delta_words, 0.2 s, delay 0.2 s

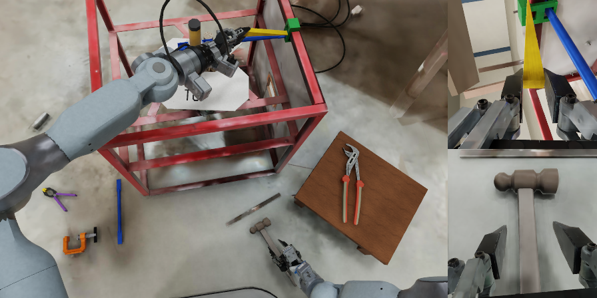R 254 1236 42, -36 74 57, 83 -3 56, 48. L 90 663 564, 72 21 66, -24 97 -5, 19. Camera 1297, 4 94 33, 100 -5 0

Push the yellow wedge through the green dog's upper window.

R right 0 tipaway 0 open 1 L left 2 down 2 away 10 cw 1 close 19
